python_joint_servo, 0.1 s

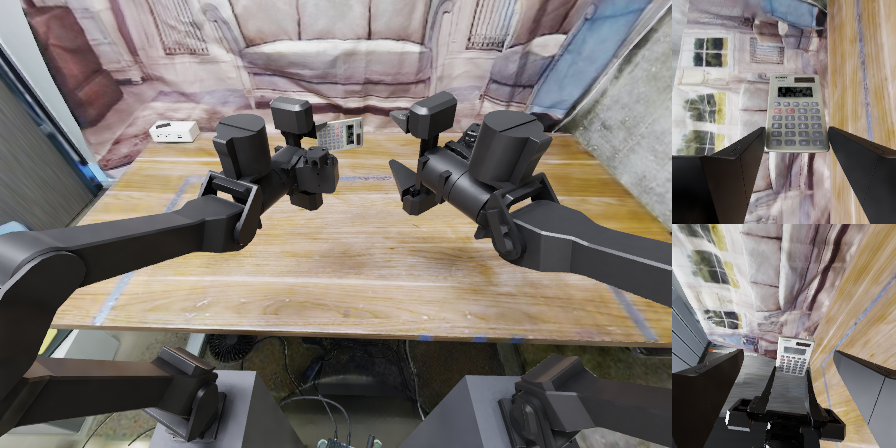R joints 29 63 37 24 -3 85, 335 -54 288, 85 53 -4, 2 -9 -100, 85. L joints -24 72 38 31 6 85, 371 67 269, 87 -50 -4, -8 -5 -100, 53. Camera -97 27 547, 69 3 -72, 2 -100 -2
right.servo_j([0.508, 1.104, 0.650, 0.419, -0.048, 1.480])
right.gripper.move(0.085)
left.servo_j([-0.414, 1.253, 0.663, 0.546, 0.103, 1.492])
left.gripper.move(0.053)

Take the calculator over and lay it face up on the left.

right.servo_j([0.405, 1.115, 0.781, 0.164, -0.030, 1.177])
right.gripper.move(0.086)
left.servo_j([-0.298, 1.281, 0.622, 0.493, 0.123, 1.271])
left.gripper.move(0.046)
